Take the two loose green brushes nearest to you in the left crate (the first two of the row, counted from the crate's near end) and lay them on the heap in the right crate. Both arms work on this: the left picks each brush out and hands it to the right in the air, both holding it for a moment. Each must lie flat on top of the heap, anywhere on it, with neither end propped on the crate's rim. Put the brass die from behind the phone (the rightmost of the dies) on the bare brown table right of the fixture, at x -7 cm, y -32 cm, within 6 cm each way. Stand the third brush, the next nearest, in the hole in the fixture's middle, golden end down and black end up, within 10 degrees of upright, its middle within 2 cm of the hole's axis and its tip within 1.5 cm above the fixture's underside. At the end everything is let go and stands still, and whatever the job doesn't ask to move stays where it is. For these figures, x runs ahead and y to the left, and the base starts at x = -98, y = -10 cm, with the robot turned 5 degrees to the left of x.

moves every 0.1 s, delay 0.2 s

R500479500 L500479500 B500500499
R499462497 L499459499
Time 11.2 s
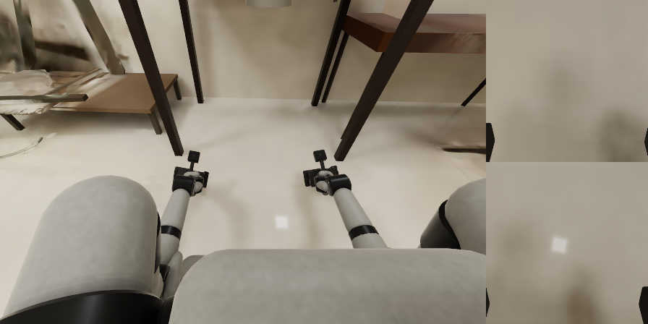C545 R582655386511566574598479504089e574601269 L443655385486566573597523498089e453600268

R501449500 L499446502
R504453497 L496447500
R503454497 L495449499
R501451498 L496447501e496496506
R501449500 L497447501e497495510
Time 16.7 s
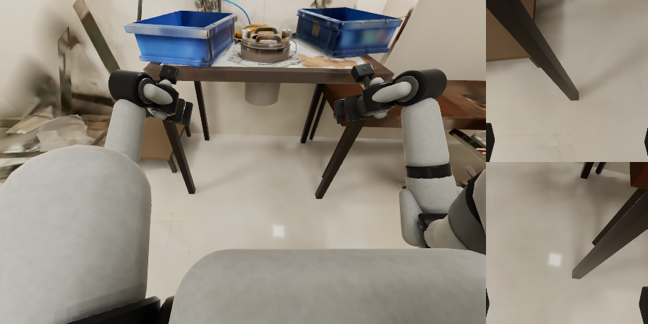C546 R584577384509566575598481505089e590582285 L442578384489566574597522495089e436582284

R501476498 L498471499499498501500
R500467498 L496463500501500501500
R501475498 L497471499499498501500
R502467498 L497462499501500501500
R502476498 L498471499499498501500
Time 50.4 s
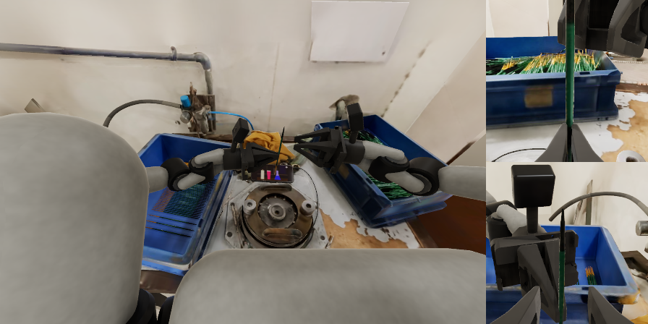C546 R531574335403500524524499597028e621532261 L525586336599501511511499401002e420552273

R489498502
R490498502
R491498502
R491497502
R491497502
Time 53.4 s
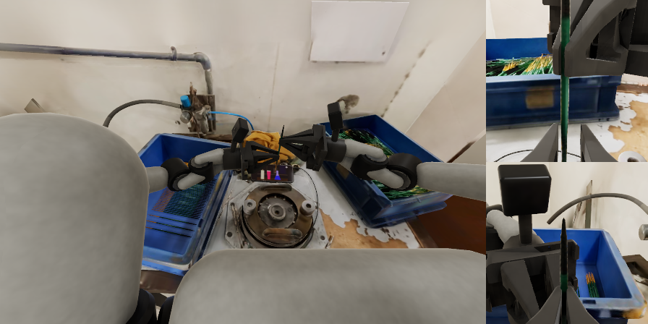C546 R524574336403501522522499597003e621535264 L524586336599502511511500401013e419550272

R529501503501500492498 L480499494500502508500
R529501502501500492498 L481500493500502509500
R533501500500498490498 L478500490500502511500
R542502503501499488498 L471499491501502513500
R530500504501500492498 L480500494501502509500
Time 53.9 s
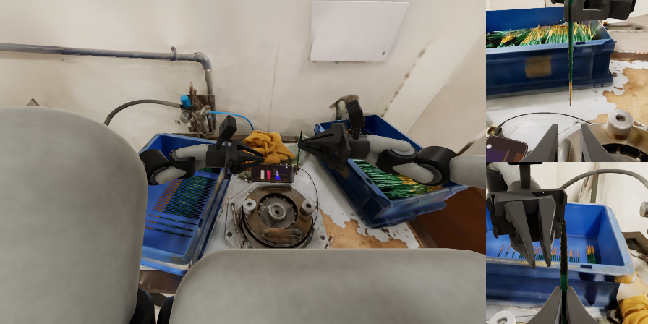C546 R539576335403516518518494598003e621527258 L513586333598519509509502400013e416538266

R527501501500499492498 L481500493500502508500
R533502500500498490498 L477500490500502510500
R542501502502499488498 L470500490501502513500
R530501502501500492498 L480499493501501509500
R527502500501499492498 L482500493500502509500
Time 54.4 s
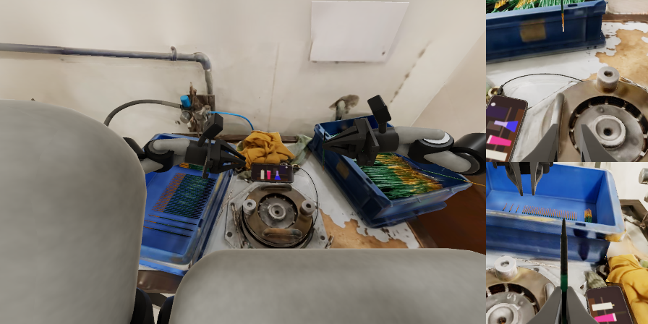C546 R555577336407531517515490598003e621520254 L500586330593536507505505400013e414528259

R533502500501498490498 L478501490499503511500
R541501501501499488498 L471500491500502513500
R530500501501500492498 L480500493501501509500
R527500499501499492498 L482502492500501508500
R533502498501497490498 L479505490500502510500
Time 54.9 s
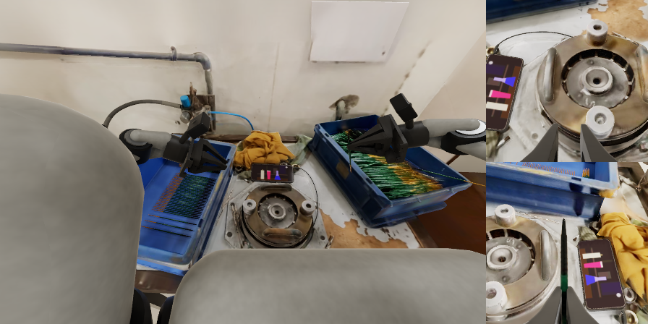C546 R571579337412545516511487599003e620516251 L489586326585552505502506400013e415519252

R542501501501498488498 L473505490500502513500
R529501501501499492498 L482502493500502509500
R526502499501499492498 L483503492500502508500
R533504498501498489498 L478507490500502511500
R541504500501498487498 L472509489500502513500
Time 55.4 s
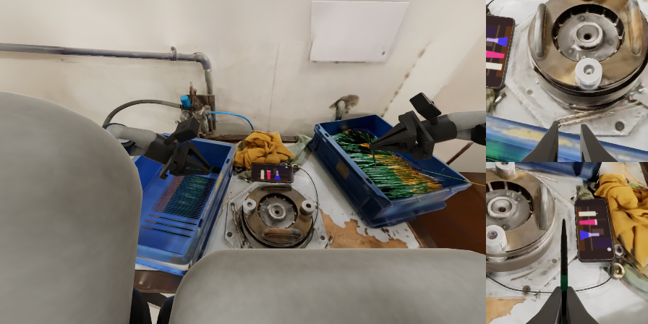C546 R583580337419556514506484599003e620515250 L480589323577564503498507400013e416514247

R527502499500499492498 L484505492500501508500
R522507499500498490498 L482508491500502509500
R527514499500497486498 L474512488500503514500
R526511501501498488498 L475511489500501512500
R522514501500498488498 L477510489500501512500
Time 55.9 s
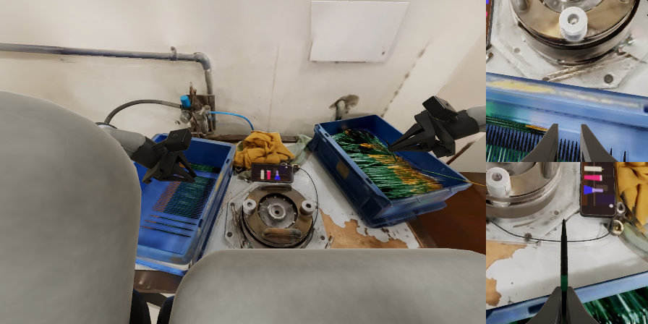C546 R599582338432572513499481598003e620514250 L468594319562578501493507400013e417511243

R520518502500497485498 L473514488500503514500
R516515503501498488498 L476511490500502512500
R516516504501498489498 L476512489500501512500
R518520504501498486498 L473515487500502515500
R513517504501499488498 L477512490500502512500
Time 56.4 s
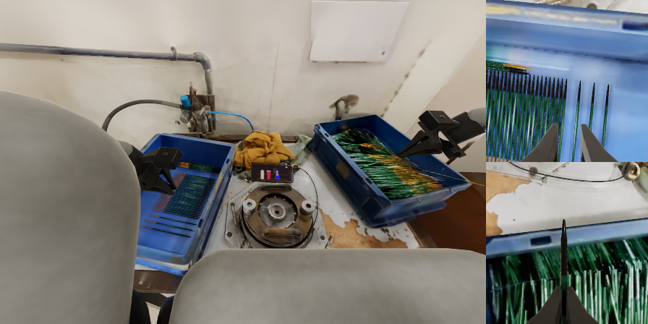C546 R608589338449585511489480597003e620515252 L456600314544590500488506401013e418508239

R511518503501498488498 L480515491500502511500
R512521505501497486498 L478522490501502514500
R509518503501498489498 L483519491500501511500
R507519503501498490498 L490522494500501510500
R510524503501497487498 L492530497501502512500
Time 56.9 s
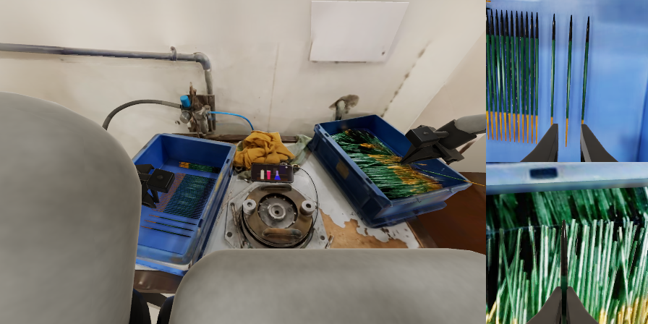C546 R616599340470595512482482597003e621517253 L444609309523597499484502401013e418509238

R510526502500498488498 L497533494500502510500
R505525501500498491498 L503533496500502507500
R505526501500498492498 L503534500501502507500
R503525499500499494498 L505532499500502505500
R500524498499499496498 L504533498500501503500
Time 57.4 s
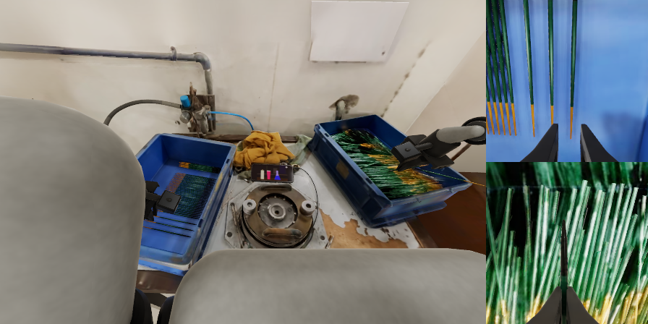C546 R621609343490598514475483595003e621520255 L440624309504600500481501402013e416515244

R500522498500499496498 L500535500
R499515499 L501524498
R498514497 L503509498
R499513499499500499498
R500510499499500499518 L498499502
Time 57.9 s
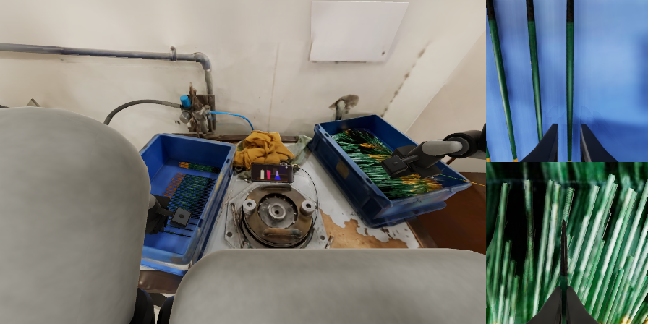C546 R621617343495599515473484595003e622524257 L442636308502600499480499402013e414523250

R499506498499500500518
R501502498500500500514
R501502498
R501502498
R501503498
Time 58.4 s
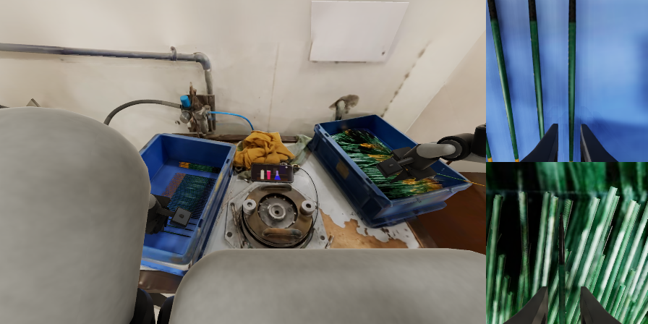C546 R620619343495599515473484595019e622525258 L442636308501600500480500402013e414523251

R501502498
R501486498
R501473499
R502467500
R501476503
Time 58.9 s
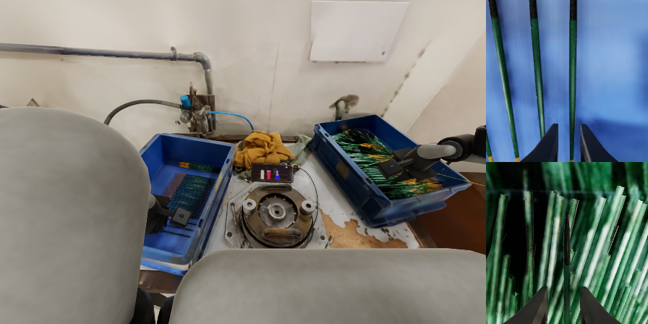C546 R621617342496599514473486595019e622524257 L441636308501600500480500402013e414523251

R500482501
R499481501
R499479502
R500481503
R499484502
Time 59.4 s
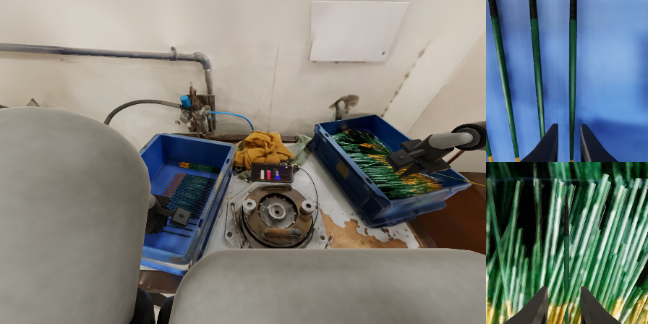C546 R622609341496599514473486595019e621519255 L441636308501600500480500402013e414523251

R499486502
R499486502
R499486502
R499486502
R499488502
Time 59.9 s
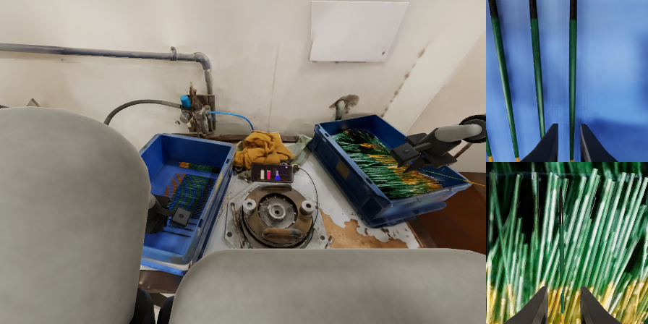C546 R622605341496599514473486595019e621517254 L441636308501600500480500402013e414523251

R499491502
R499494501
R499494501
R499494502
R500495502
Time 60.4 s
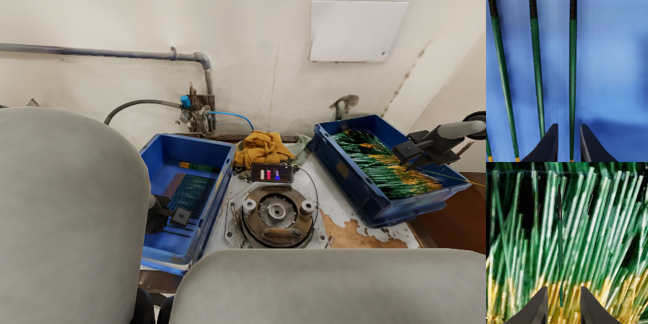C546 R622603342496599514473486595019e621517253 L441636308501600500480500402013e414523251

R499497501
hold
hold
hold
hold
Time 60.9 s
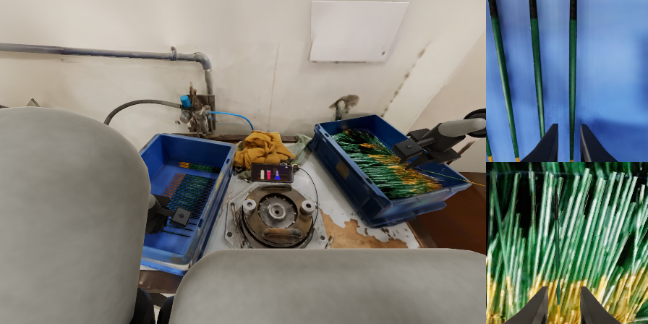C546 R621602342496599514473485595019e621516253 L441636308501600500480500402013e414523251

L499506499
L498512499
L500512498
L503509497
L502506499
L502507499
L502505499
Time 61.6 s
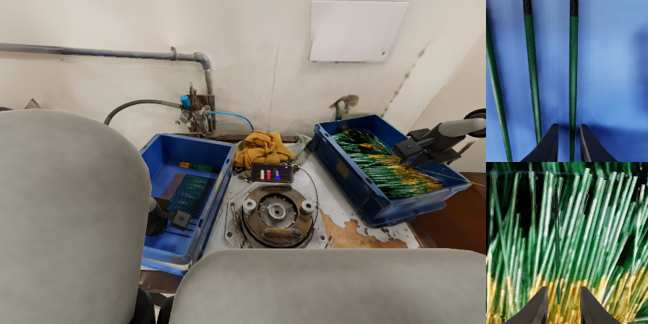C546 R621602342496599514473485595019e621516253 L440640308501600500481500402013e414525252

L502503499
L502503499499500500486
L502503498499500500486
L501503496
L501503496
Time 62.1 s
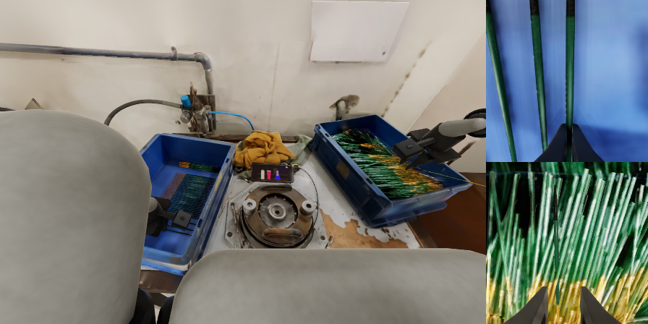C546 R621602342496599514473485595019e621516253 L441641309501600502480502402003e414525252

L501503495
R491492498499501507509 L501488496498499498497
R482484496498503515509 L502473497498499496497
R483481496499503515506 L503462499499499492497
R489483497500503512500 L505459503499498490497
R489487497499502511500 L503463504499498490497
R488488497499502511500 L505463504499499488497
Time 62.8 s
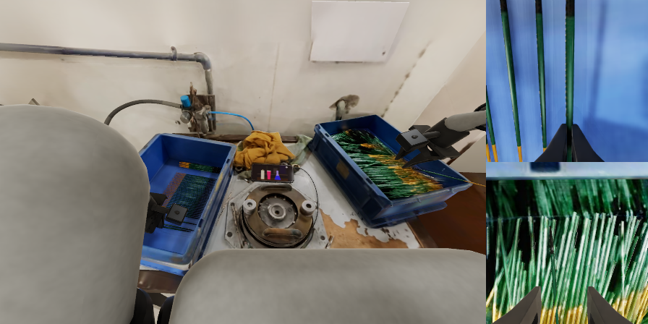C546 R613596340476596513479482596027e620515252 L441630308510600499483501401003e415519247

R488488497499503512500 L506462503499498487497
R488487496499502512500 L502462504499497488497
R487488495499503512500 L507464506499498487497
R484488495499503513500 L513466507499498485497
R487490496499502511500 L513472506499499488497
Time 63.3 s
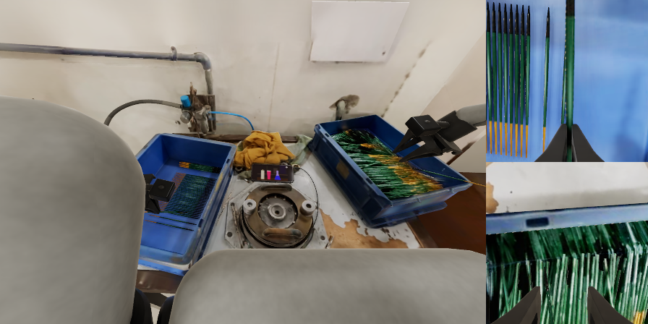C546 R606589339456589512487480597027e620513250 L445612311532595499487504401003e417511241

R485490497499502511500 L518476507499498488497
R482490496498502513500 L526477509499498485497
R484491496499502511500 L525480508500499487497
R482493497499502511500 L527482509500500487497
R478492497499502512500 L533481510499499486497
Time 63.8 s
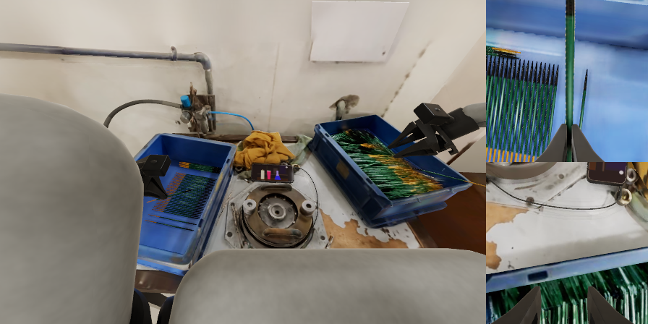C546 R598583337438578513496481598027e620513249 L454601314553585501493506400003e418509240

R476492498499502512500 L532482510499500487497
R474494498499502512500 L532483509499500486497
R472494499499502512500 L535482510499499485497
R472495499499502512500 L533483509500499486497
R470497500500503512500 L533485509500499486497
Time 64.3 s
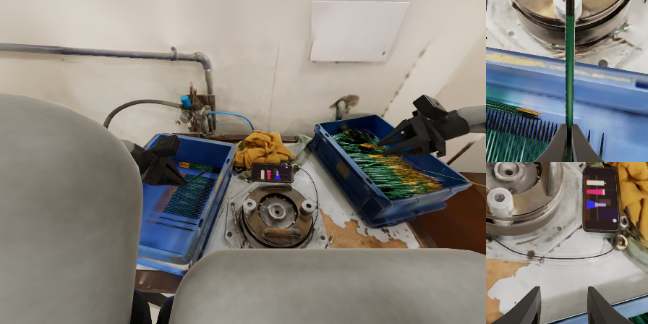C546 R585580336424563513503483599027e619513248 L469593319571570502498506400003e416512244

R467498500500503513500 L537486510500499485497
R467498499499502512500 L536487509500500485497
R467498501499502512500 L537489509500500485497
R466499500499502513500 L538491510500499485497
R466500499498502513500 L538493509500499486497
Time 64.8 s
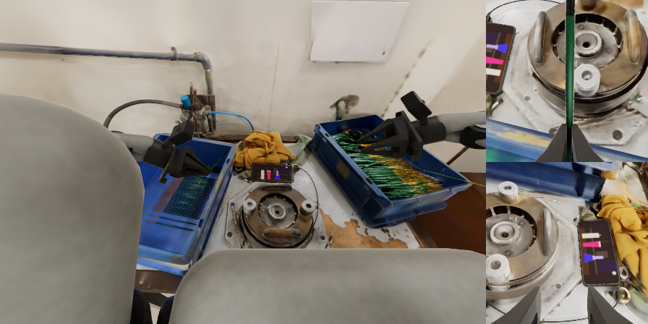C546 R571577336413547516510485598027e620514249 L484588324585552505502505400003e415518250

R466500499498502513500 L538494509499499486497
R466499499499502513500 L539494510499499485497
R466500499499502513500 L538495511500498485497
R466499499498502513500 L537496511500498485497
R466499499498503513500 L538495510499498485497
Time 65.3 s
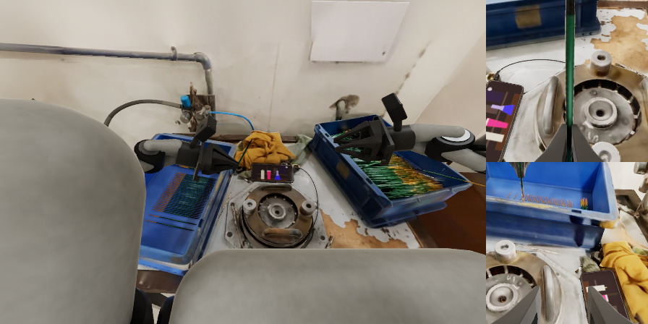C546 R555576335406528519516490598027e621519252 L502587329595532507506504400003e415529259

R468499498499502512500 L535495509499499486497
R479500499499501508500 L523495506500499490497
R483500500499501507500 L518496507500499492497
R484499500499502507500 L517495507500499492497
R482500498498501507500 L519495506500499492497e504524508
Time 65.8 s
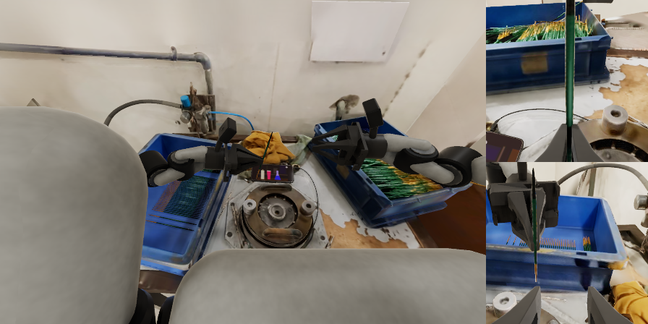C546 R543574335403513521521494598027e621525256 L516587333598515509509501400003e416542268

R485501499498501506500 L515495505500499493497e503520505
R488500500499501505500 L512497502500499494497
R490501499499501504500 L511497500500500495497
R491501499499501504500 L509497501500500496497
R491501499499501504500 L508497503500500496497
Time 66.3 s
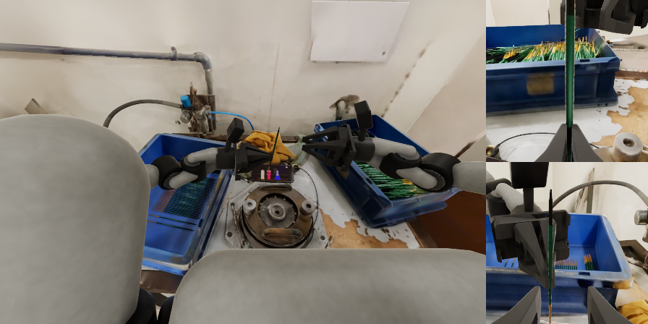C546 R537574335403505522522497597027e621528258 L522586335599505511511500401003e418550271

R491501499499501504500 L508497503500500496497
R492500499499500503500 L508496503500499496497
R494501499 L505495503
R496501499 L502496502
R498501499 L500496502
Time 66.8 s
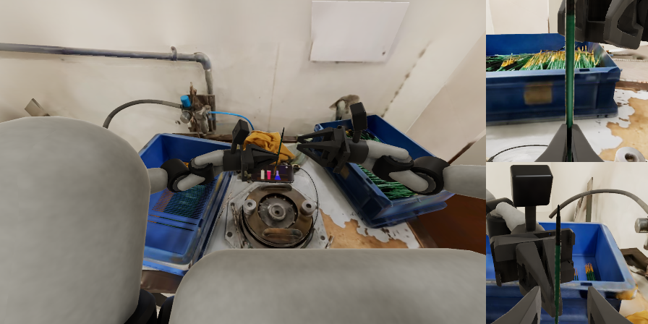C546 R534573335403501523523498597027e621530260 L526587335599501511511499401003e419553272

R498502499 L500496502
R498502499 L500496501
R498502499 L500496501
L500497501
L500497501
L500498500
hold
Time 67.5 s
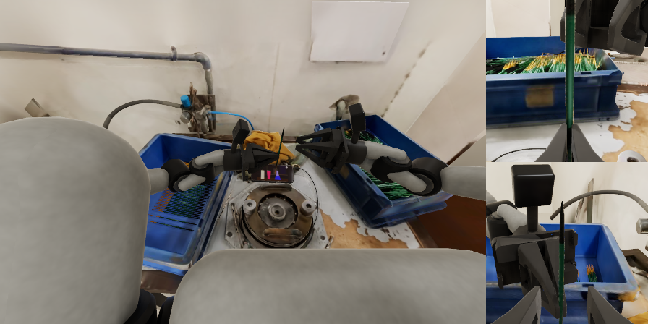C546 R534574334403500523523499597027e621531260 L526586336599500512512499401003e419553272

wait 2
R492500502
R486500503
R483499502
R487498502
R491498502
R492498502
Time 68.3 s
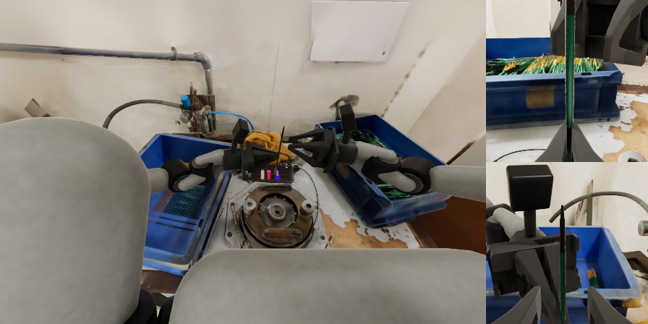C546 R528574335403499523523501597027e621534262 L526586336599500512512499401003e419554272

R493498503
R492498502
R493498502
R494497502
R497497502502500499473
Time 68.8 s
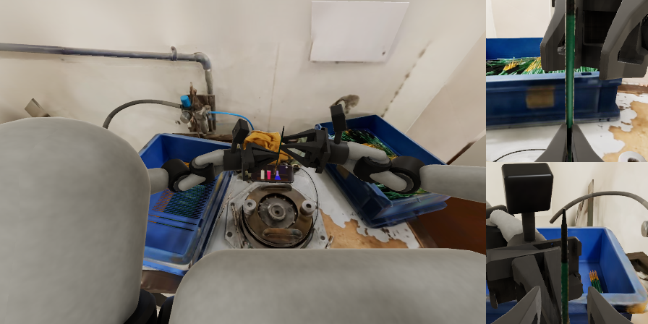C546 R524575336403499523523501597027e620536264 L526586336599500512512499401003e419554272

R499497501502500499473
R500497501502500499486
R500496501
R500496501
R500496501
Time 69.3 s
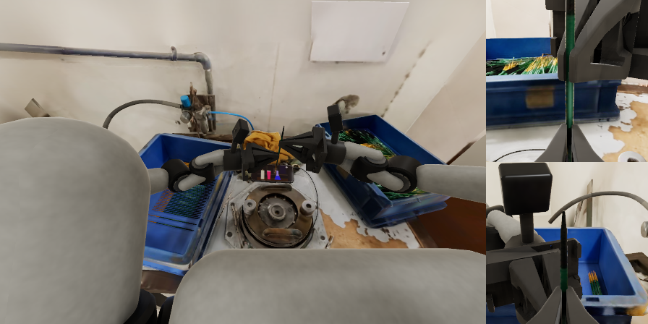C546 R524575336403500524524500597002e620536265 L526586336599500512512499401003e419554272

R500497500
R500498500
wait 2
L500500500500500500514
L500500500500500500511
L501499500500500500508
L501500499
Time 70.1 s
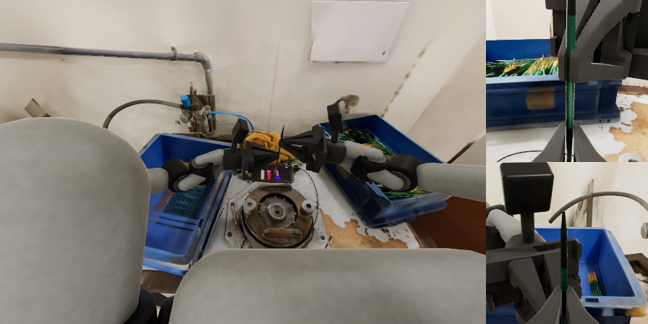C546 R523575336403500523523499597002e620535264 L526586336599499512512500401013e419553272

L500499500
hold
R515501502500499496498 L489500497500501505500
R530502503500498491498 L477500493501502510500
R540502505500499488498 L470499492501502513500
R530503505500501492498 L480499494501502509500
R528502504500500493498 L481500493500502509500
